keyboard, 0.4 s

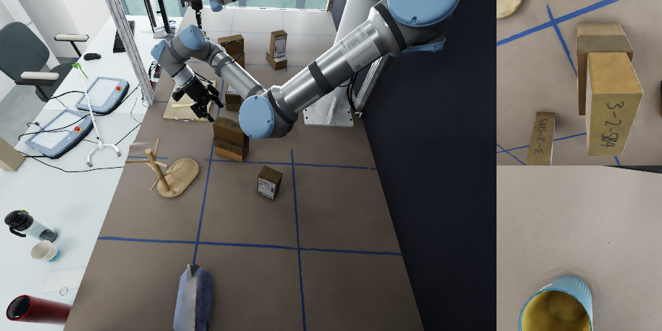R -312 881 1745, 1 100 -9, -13 9 99, 87. L -115 737 764, 60 76 -24, 37 0 93, 87. Camera 1003, 1 82 57, 100 -1 0

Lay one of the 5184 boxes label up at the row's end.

L> a14 f22 w27 k1 e1 l2
